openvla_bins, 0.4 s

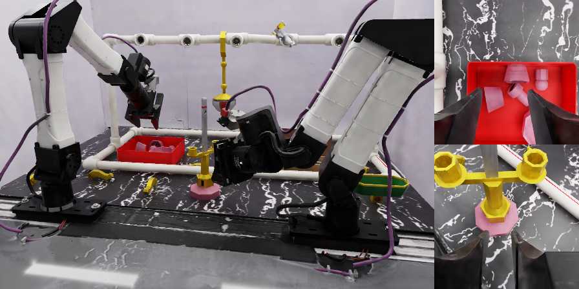R 7 73 783, -58 6 81, 79 -21 57, 30. L -232 -70 1087, 12 37 92, 99 6 -15, 60. Camera 383, 0 -95 -31

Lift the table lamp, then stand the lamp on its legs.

128 128 128 127 128 129 84 128 128 128 128 128 128 167
